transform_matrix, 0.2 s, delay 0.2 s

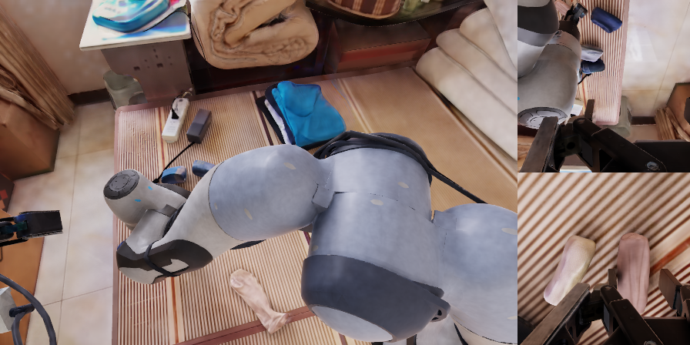R 418 220 16, -1 -1 -100, -71 70 0, 47. L 347 350 394, 47 0 -88, 1 100 0, 87. Camera 88 59 794, 54 -16 -83, -29 -96 0
right matrix: -0.701 -0.713 -0.014 0.418 -0.713 0.701 -0.013 0.220 0.019 0.001 -1.000 0.016; gripper: 0.047
left matrix: -0.882 0.011 0.472 0.347 0.011 1.000 -0.002 0.350 -0.472 0.003 -0.882 0.394; gripper: 0.087

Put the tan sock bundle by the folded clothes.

right matrix: -0.702 -0.712 0.001 0.417 -0.712 0.702 -0.007 0.220 0.004 -0.005 -1.000 0.015
